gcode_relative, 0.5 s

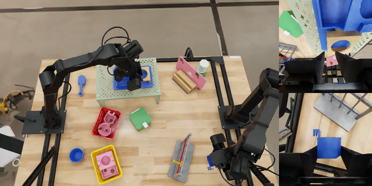R -206 -329 77, -8 26 -96, 97 23 -1, 50. L 167 1 191, 2 -49 -87, 100 4 0, 28. Camera -308 7 1020, 43 0 -90, -2 -100 -2

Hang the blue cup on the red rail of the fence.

T1 G91 G1 X-15.5 Y84.1 Z160.4 A28.6 B25.1 C10.5 S8.0
T2 G91 G1 X0.0 Y0.0 Z0.0 A0.0 B0.0 C0.0 S28.4
